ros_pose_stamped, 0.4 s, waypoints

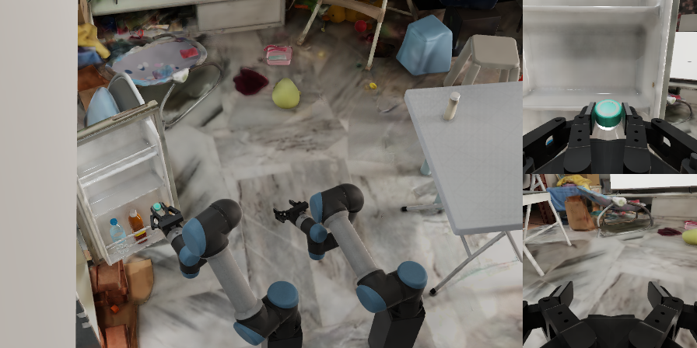R 667 112 325, 86 41 -29, 41 -91 -5, 85. L 469 676 692, 93 37 -4, 38 -93 2, 30. Camera -1178 539 2800, 64 -11 -76, -17 -98 0
right_pose: {position: {x: 0.6665, y: 0.1117, z: 0.3247}, orientation: {x: -0.788, y: -0.156, z: -0.577, w: 0.145}}
right_gripper: {position: 0.0847}
left_pose: {position: {x: 0.4693, y: 0.6761, z: 0.6919}, orientation: {x: -0.706, y: -0.146, z: -0.682, w: 0.125}}
left_gripper: {position: 0.0297}

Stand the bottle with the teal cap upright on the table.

right_pose: {position: {x: 0.6665, y: 0.1117, z: 0.3246}, orientation: {x: -0.788, y: -0.156, z: -0.577, w: 0.145}}
right_gripper: {position: 0.0849}
left_pose: {position: {x: 0.4963, y: 0.5807, z: 0.7665}, orientation: {x: -0.754, y: -0.055, z: -0.652, w: 0.062}}
left_gripper: {position: 0.0000}
